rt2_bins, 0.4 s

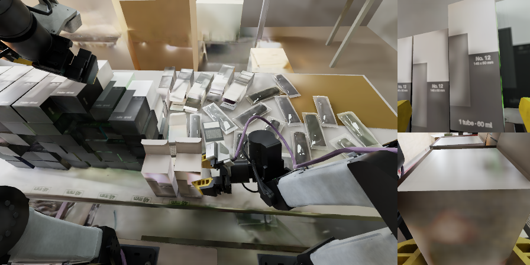R 199 33 105, 0 98 -19, 100 0 -2, 48. L 308 315 346, 48 27 -83, -4 -94 -33, 94. Camera -17 -1 550, 62 7 -78, 6 -100 -4

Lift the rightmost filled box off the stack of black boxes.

0 128 128 128 128 128 128 39 128 129 121 128 127 128 2
